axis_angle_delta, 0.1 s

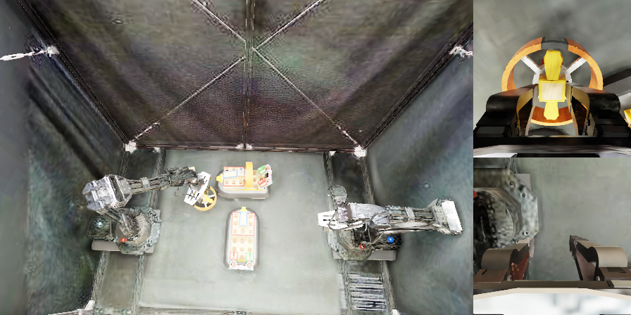R 1 -333 200, -1 1 -100, 0 100 1, 45. L 150 184 60, -4 -8 -100, 90 -44 0, 31. Camera -219 19 1228, 44 2 -90, 3 -100 0

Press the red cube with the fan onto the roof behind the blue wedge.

right position: -0.1 0.9 0.2; rotation: 0.44 0.16 0.89 3.0; gripper: 5.3
left position: 0.0 0.0 1.3; rotation: -0.62 0.06 0.79 0.5; gripper: 0.0
